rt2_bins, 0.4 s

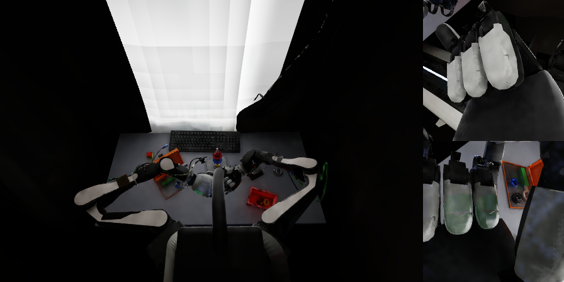R 239 11 223, 0 94 34, 55 -28 79, 42, tips 37 103 77, 40 38 86, 18 74 8, 34 71 -5, 48 69 -18. L 218 27 241, 15 -15 -98, -52 -85 5, 43, tips 28 -103 90, 32 -38 97, 16 -73 20, 28 -76 2, 48 -71 -4. Camera -169 15 1170, 55 1 -83, 2 -100 0

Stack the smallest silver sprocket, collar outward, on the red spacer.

0 128 128 128 128 128 128 169 128 128 128 128 128 128 128 128 128 128 128 128 128 128 128 130 127 127 128 128 128 124 128 128 128 128 128 128 128 128 128 128 128 128 128 128 128
